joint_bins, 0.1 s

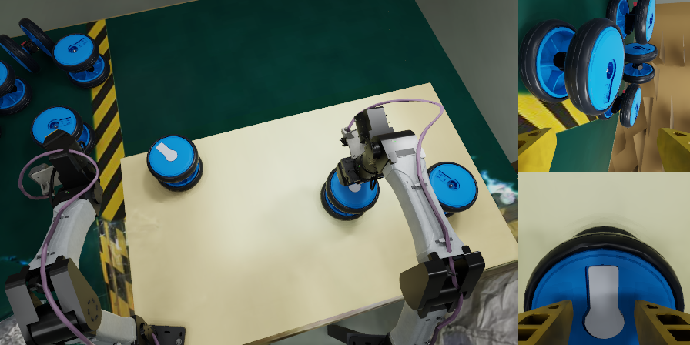R joints 13 120 114 -76 -1 -4, 424 -205 147, 15 5 -99, 31 -95 0, 41. L joints 20 101 64 8 -22 -101, 452 537 171, 64 63 -44, 32 30 90, 67. Camera 109 26 956, 35 2 -93, 5 -100 0

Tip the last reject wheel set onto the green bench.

128 127 131 124 128 128 114 128 128 128 128 128 128 185
